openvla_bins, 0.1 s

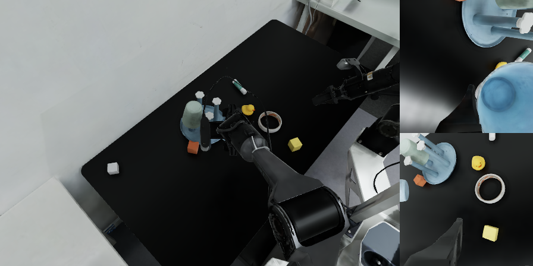R 400 -112 859, -60 24 76, 73 -20 65, 100. L 96 -11 816, 8 -2 100, -2 -100 -1, 71. Camera 885, 0 -52 -86

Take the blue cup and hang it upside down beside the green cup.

118 127 124 117 126 128 255 128 122 123 135 131 121 154
